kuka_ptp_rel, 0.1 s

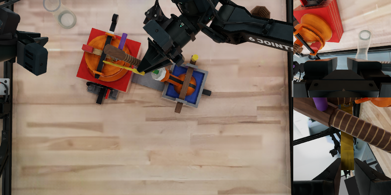R joints -29 112 73 11 -71 79, 87 15 218, -67 73 -16, -9 -30 -95, 15. L joints 41 56 52 -50 -1 -24, 163 261 205, 39 -50 -78, 49 83 -28, 20. Camera -4 4 865, 4 1 -100, -1 -100 -1

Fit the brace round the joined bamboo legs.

R: PTP_REL {A1 0.02, A2 -0.02, A3 -0.02, A4 -0.03, A5 0.05, A6 -0.18}
R: GRIP(0.0)
L: GRIP(20.5)
